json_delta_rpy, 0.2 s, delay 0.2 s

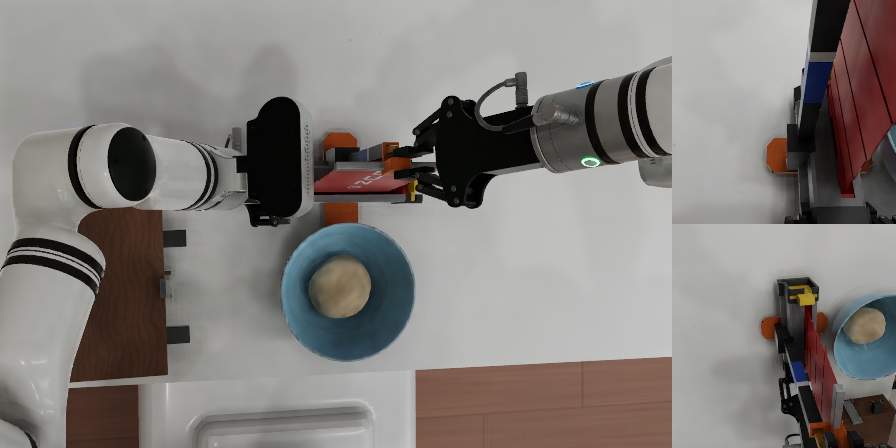R 353 1 241, -11 50 -86, -99 -3 11, 12. L 342 79 44, 2 -54 -84, -100 -3 0, 44. Camera 303 205 854, 0 -22 -98, 1 -98 22

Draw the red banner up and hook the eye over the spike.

{"right": {"position": {"x": 0.7, "y": -0.7, "z": 1.8}, "grip": 0.44}, "left": {"grip": 0.00}}
